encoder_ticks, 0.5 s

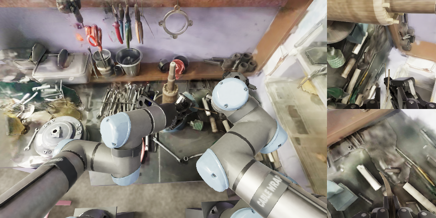R joints -53 -66 -137 -57 61 70, 421 -261 204, 42 -29 -86, -58 -81 -1, 9. L joints -100 -80 -144 4 51 -73, 375 -120 268, 48 -72 -50, 43 -31 85, 28. Camera 76 -1 771, 51 -4 -86, -4 -100 2
1448,1295,489,1401,2741,2849,9,914,1135,408,2096,2630,1218,28

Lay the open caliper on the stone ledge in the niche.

1448,1295,489,1401,2741,2849,0,1048,1380,458,1714,2534,1346,28
